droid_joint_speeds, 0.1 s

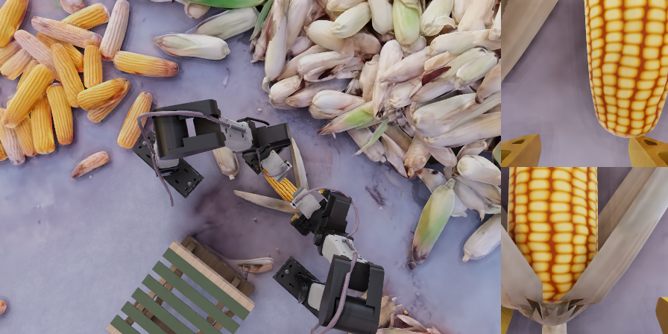R joints 27 96 17 9 -16 -58, 186 -120 42, 16 41 -90, 99 -7 15, 93. L joints -37 106 36 -6 14 56, 209 65 42, 4 -33 -94, -100 7 -7, 54. Camera 78 4 1186, 7 8 -99, 66 -75 -1

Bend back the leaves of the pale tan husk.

[0.03, 0.04, 0.02, 0.01, -0.06, 0.04, 0.00, 0.02, 0.05, -0.04, 0.19, 0.15, -0.03, 0.44]
